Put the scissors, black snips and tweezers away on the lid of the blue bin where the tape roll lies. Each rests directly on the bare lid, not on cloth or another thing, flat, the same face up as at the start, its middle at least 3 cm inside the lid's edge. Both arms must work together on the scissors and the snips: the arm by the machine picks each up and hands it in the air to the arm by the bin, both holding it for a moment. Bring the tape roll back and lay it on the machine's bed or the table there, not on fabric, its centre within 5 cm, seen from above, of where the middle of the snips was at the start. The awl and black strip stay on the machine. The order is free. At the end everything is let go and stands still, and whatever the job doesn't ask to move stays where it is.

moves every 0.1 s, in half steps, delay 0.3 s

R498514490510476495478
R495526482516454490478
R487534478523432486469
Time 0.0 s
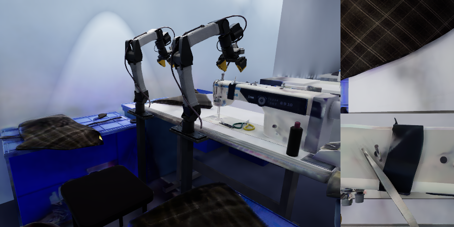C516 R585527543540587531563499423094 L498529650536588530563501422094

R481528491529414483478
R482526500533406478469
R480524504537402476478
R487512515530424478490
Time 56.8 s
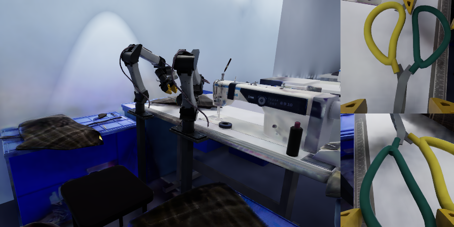C516 R521580585461552576589501545059 L507570612555571455438499422049

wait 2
L503522497500506500500
L508542491500512500500
L508562485499516501500
L501578474495518506500
L497572473493518507500
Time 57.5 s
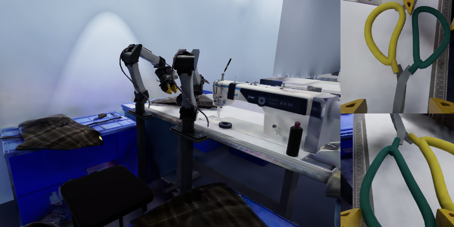C516 R521580585461552576589500545059 L508570613556571457438502422049

L496562475495516506500
L494546479496512504500
L490534481496510504500
L490526484496506504500
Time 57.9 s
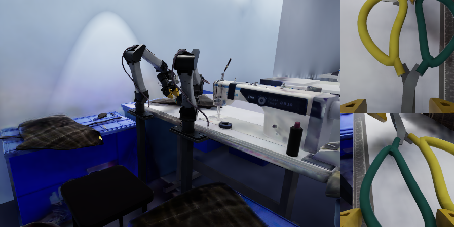C516 R521580585461552576589500545059 L510579611552571453432501426049

L490524484496506504500
L490524484496506504500
L489522485496506504500
L491518489496504504500
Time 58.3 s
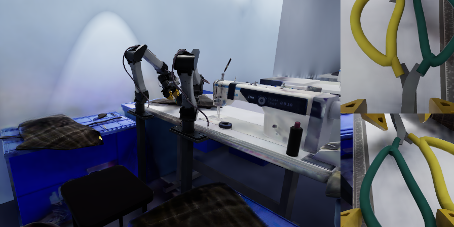C516 R521580585461552576589500545059 L510580611552571452431501428049

L495510493
L498504496499502501460
L500500497500500500460
L500498500500500500473
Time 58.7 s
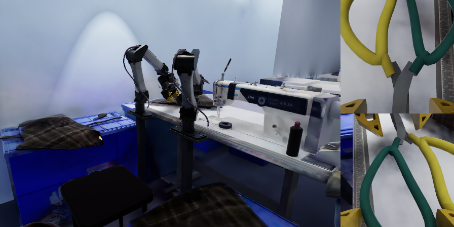C516 R521580585461552576589500545059 L509583609549571449430498429049

L500498500500500500485
L500498500500500500486
L500498500500500500486
hold
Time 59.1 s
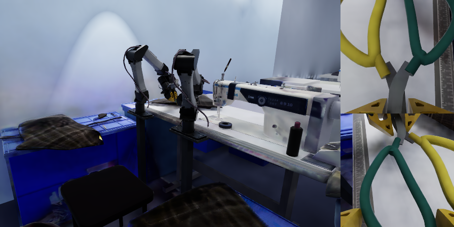C516 R521580585461552576589501545059 L509583609549571449430498429014

hold
R497502497500498500514
R494502495500498500511
R496502496500500500508
